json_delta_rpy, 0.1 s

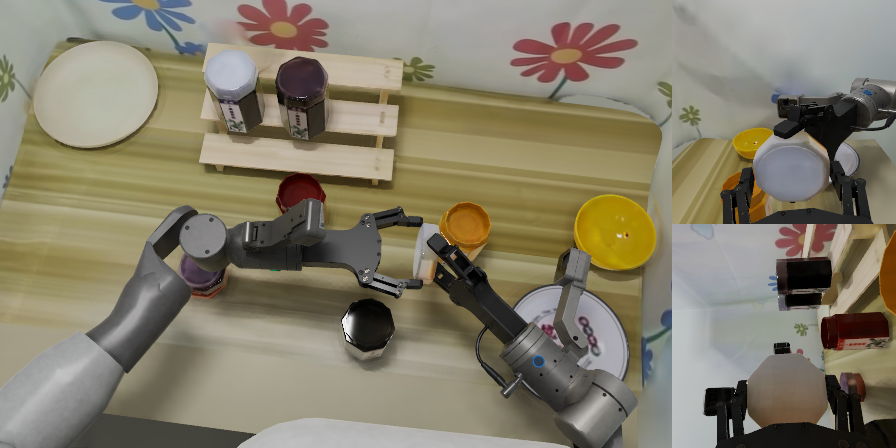R 350 -49 193, 64 77 0, 0 0 -100, 71. L 348 -25 195, 8 -100 1, -100 -8 -2, 72. Camera 125 44 892, 34 4 -94, 12 -99 0

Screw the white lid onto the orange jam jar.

{"right": {"position": {"x": -0.5, "y": 0.3, "z": -0.1}, "rotation": {"roll": 0.0, "pitch": 0.1, "yaw": 0.2}, "grip": 0.80}, "left": {"position": {"x": -0.3, "y": -1.3, "z": 0.2}, "rotation": {"roll": 0.0, "pitch": 0.1, "yaw": -1.3}}}
